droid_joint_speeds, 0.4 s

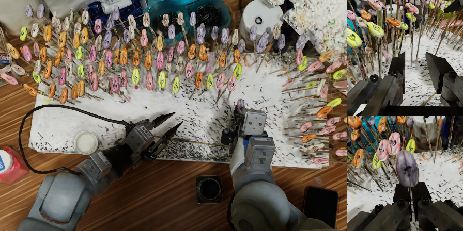R joints -84 63 -6 116 39 -14 50, 372 -134 218, 78 -4 -63, -13 -99 -10, 3. L joints 81 -65 -10 -95 -5 -6 30, 361 2 205, 55 -77 -34, -82 -58 0, 26. Camera 112 26 1210, 25 -2 -97, -8 -100 0

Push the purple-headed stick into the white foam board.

[0.23, -0.03, -0.19, -0.02, -0.03, -0.36, -0.14, 1.00, 0.00, 0.00, 0.00, 0.00, 0.00, 0.00, 0.00, 0.75]
